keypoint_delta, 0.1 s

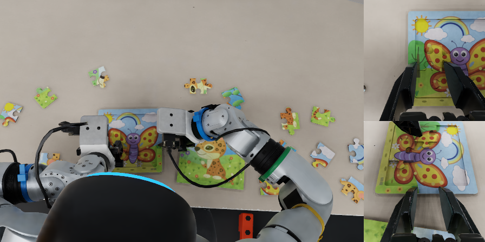R -43 656 178, -75 66 -1, -1 -1 100, 30. L -157 645 159, -1 82 57, 100 0 2, 36. Camera 672, 0 95 31, 100 0 0

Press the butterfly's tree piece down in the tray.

R502507497503502493503506502 L499502511479500499519500500
